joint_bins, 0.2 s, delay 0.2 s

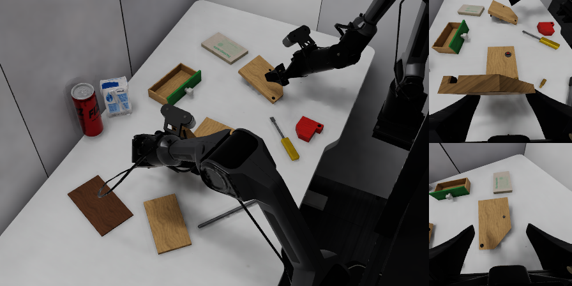R joints 18 93 -18 43 -35 -10, 314 -289 70, 75 -16 -65, -30 -95 -12, 99. L joints -11 126 -84 -51 58 113, 398 78 66, -4 -67 -74, -100 5 0, 88. Camera -14 731 1023, 30 -57 -77, -89 -46 0

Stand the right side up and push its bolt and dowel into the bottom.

133 135 124 134 123 124 255 128 128 128 128 128 128 208
